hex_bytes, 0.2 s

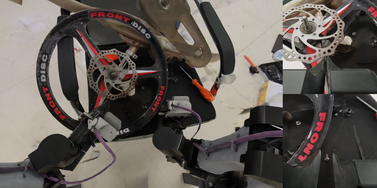R 114 543 207, -3 24 97, 100 -1 3, 21. L -80 461 187, 51 5 86, 73 51 -46, 2. Camera 1044, 4 90 42, 100 -5 0

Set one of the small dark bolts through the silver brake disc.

7CE8048147FF7EB80AC23800800800800800800FA6
